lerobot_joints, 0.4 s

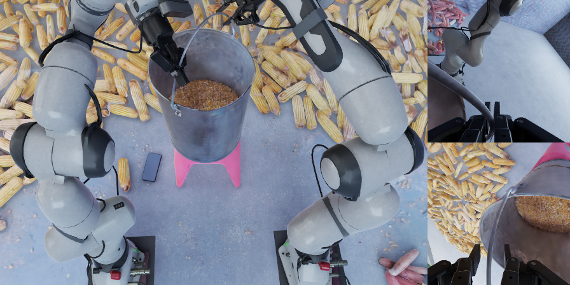R joints 31 -14 -13 -89 29 97 74, 475 -63 777, 16 59 -79, -79 -40 -46, 35. L joints 28 -2 -39 -84 -58 43 65, 272 54 759, -78 -43 -46, -63 46 63, 8. Camera -359 -6 1521, 51 -1 -86, -4 -100 -1
{"right_j1.pos": 31.2, "right_j2.pos": -13.9, "right_j3.pos": -13.4, "right_j4.pos": -89.5, "right_j5.pos": 28.6, "right_j6.pos": 97.4, "right_j7.pos": 74.5, "right_grip.pos": 39, "left_j1.pos": 28.0, "left_j2.pos": -2.2, "left_j3.pos": -39.0, "left_j4.pos": -84.2, "left_j5.pos": -58.1, "left_j6.pos": 42.6, "left_j7.pos": 64.5, "left_grip.pos": 9}

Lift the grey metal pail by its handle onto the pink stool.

{"right_j1.pos": 31.3, "right_j2.pos": -7.3, "right_j3.pos": -16.1, "right_j4.pos": -83.3, "right_j5.pos": 33.6, "right_j6.pos": 89.5, "right_j7.pos": 70.8, "right_grip.pos": 40, "left_j1.pos": 27.9, "left_j2.pos": -2.3, "left_j3.pos": -39.1, "left_j4.pos": -85.9, "left_j5.pos": -54.1, "left_j6.pos": 41.3, "left_j7.pos": 67.1, "left_grip.pos": 0}
